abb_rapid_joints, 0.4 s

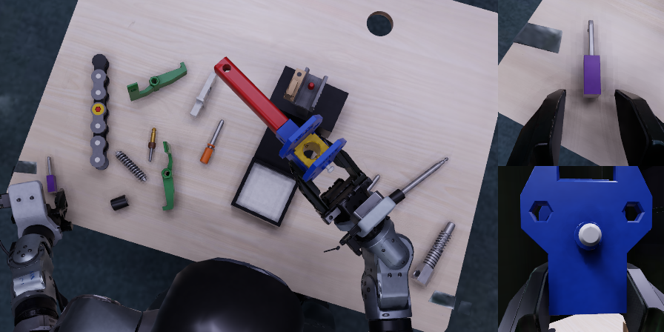R joints -18 -20 18 -4 37 -21 44, 271 -14 327, 43 81 41, 89 -46 -2, 40. L joints 15 24 24 23 -31 6 -13, 125 376 21, 64 31 -70, 45 -89 2, 34. Camera 112 11 1082, 16 5 -99, 32 -95 0
T_ROB_R: MoveAbsJ [-18.5,-20.3,17.7,-4.4,36.6,-21.0,44.2], vmax, fine, tool0;
T_ROB_R: g_MoveTo 40.0;
T_ROB_L: MoveAbsJ [14.6,23.5,24.5,23.1,-31.0,6.0,-13.3], vmax, fine, tool0;
T_ROB_L: g_MoveTo 34.2;

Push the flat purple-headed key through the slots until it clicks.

T_ROB_R: g_MoveTo 0.0;
T_ROB_L: MoveAbsJ [10.4,24.9,24.2,31.2,-29.6,2.6,-16.2], vmax, fine, tool0;
T_ROB_L: g_MoveTo 34.8;
